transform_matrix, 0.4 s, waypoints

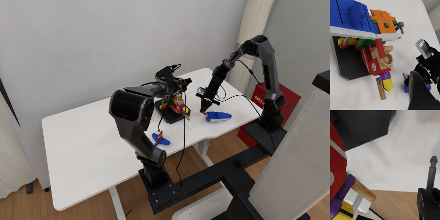R 244 -103 77, -28 58 -77, -52 -76 -39, 5. L 249 60 282, 59 -52 -62, -24 -84 48, 24. Camera -392 449 840, 66 -33 -68, -45 -89 0
right matrix: 0.808 -0.517 -0.282 0.244 -0.287 -0.764 0.578 -0.103 -0.514 -0.386 -0.766 0.077; gripper: 0.005
left matrix: 0.772 -0.240 0.588 0.249 0.136 -0.841 -0.523 0.060 0.620 0.484 -0.617 0.282; gripper: 0.024

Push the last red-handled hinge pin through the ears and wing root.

right gripper: 0.000
left matrix: 0.926 0.094 0.366 0.194 0.340 -0.630 -0.698 -0.046 0.165 0.771 -0.615 0.167; gripper: 0.025
